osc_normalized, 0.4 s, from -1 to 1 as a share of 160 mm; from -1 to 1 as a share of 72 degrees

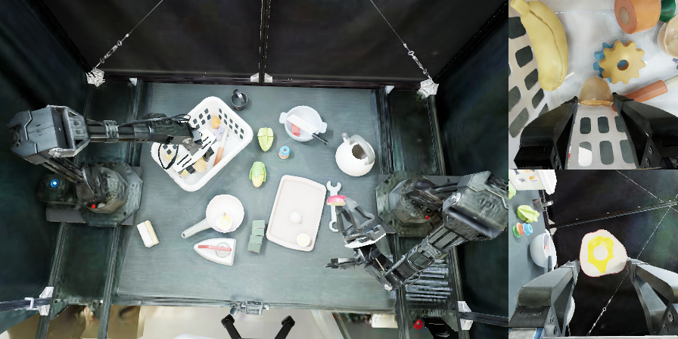R -47 -216 203, 82 56 12, -2 -19 98, 51. L 98 187 47, -2 -2 -100, 74 -67 0, 39. Camera -233 18 1056, 30 0 -95, 3 -100 1

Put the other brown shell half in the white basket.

[0.000, 0.000, 0.000, 0.000, 0.000, 0.000, 0.00, 0.000, 0.000, 0.000, -0.002, 0.000, 0.001, -0.83]
